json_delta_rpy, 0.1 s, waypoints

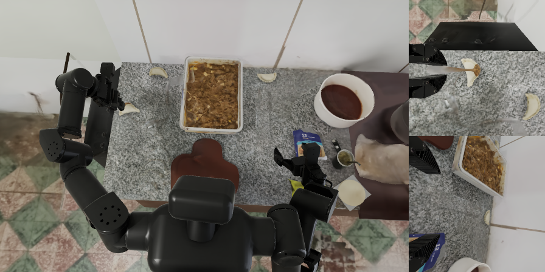R 373 -336 204, 78 21 -59, 25 -97 -3, 105. L 535 397 158, 16 0 -99, 1 -100 0, 17. Camera -40 -5 1356, 36 1 -93, 4 -100 1

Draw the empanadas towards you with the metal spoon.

{"left": {"position": {"x": -83.2, "y": 2.7, "z": -4.9}, "rotation": {"roll": 0.0, "pitch": -0.9, "yaw": -0.4}, "grip": 0.00}}
